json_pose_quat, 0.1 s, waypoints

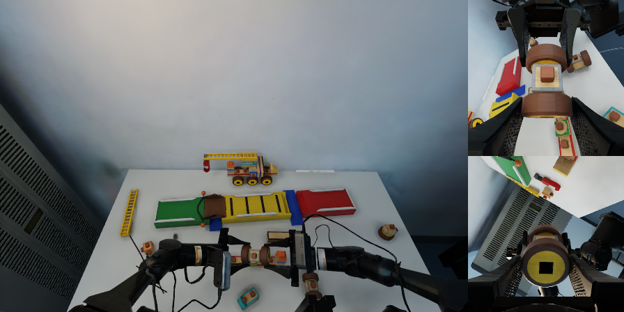R 155 -7 193, 15 95 -26, -87 1 -50, 51. L 168 60 174, 18 -91 -38, -87 4 -49, 51. Camera -112 80 872, 70 2 -72, 1 -100 -1
{"right": {"position": [0.155, -0.007, 0.193], "rotation": [0.552, -0.657, 0.444, 0.257], "gripper": 0.051}, "left": {"position": [0.168, 0.060, 0.174], "rotation": [0.221, 0.469, -0.686, 0.510], "gripper": 0.051}}

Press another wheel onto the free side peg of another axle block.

{"right": {"position": [0.152, -0.012, 0.197], "rotation": [0.550, -0.655, 0.457, 0.243], "gripper": 0.009}, "left": {"position": [0.168, 0.060, 0.175], "rotation": [0.219, 0.463, -0.688, 0.514], "gripper": 0.011}}
